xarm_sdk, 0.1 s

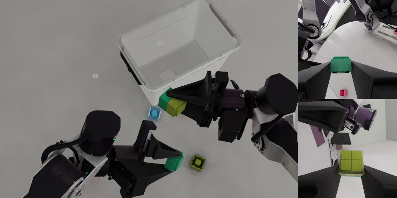R 314 -45 331, 10 99 6, 18 -8 98, 31. L 207 -45 265, 6 -89 -46, -65 32 -69, 31. Camera 49 11 946, 40 -2 -92, -5 -100 0
right.set_servo_cartesian([314.2, -45.3, 330.8, 86.4, -10.8, 175.0])
right.set_gripper_position(298)
left.set_servo_cartesian([207.5, -44.9, 265.4, -123.8, -34.1, -155.7])
left.set_gripper_position(298)

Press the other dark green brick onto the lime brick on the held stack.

right.set_servo_cartesian([314.2, -45.3, 330.8, 86.4, -10.7, 175.0])
right.set_gripper_position(0)
left.set_servo_cartesian([218.9, -32.7, 311.9, -116.3, -28.0, -164.2])
left.set_gripper_position(0)
